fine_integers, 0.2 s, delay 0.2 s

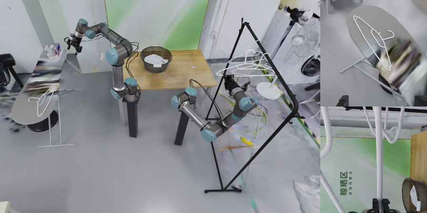R -209 -473 617, 93 34 -11, -10 -5 -99, 7. L 76 862 394, -33 41 -85, 37 88 28, 87. Camera -1387 -127 1539, 65 5 -76, 16 -98 7
-20863,-47277,61726,-14539,10073,-9151,714,7623,86205,39370,-4403,-26433,-5027,8729

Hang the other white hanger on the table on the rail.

-23268,-59340,59484,-12660,10166,-9344,27,7603,86215,39368,-4408,-26435,-5029,8735
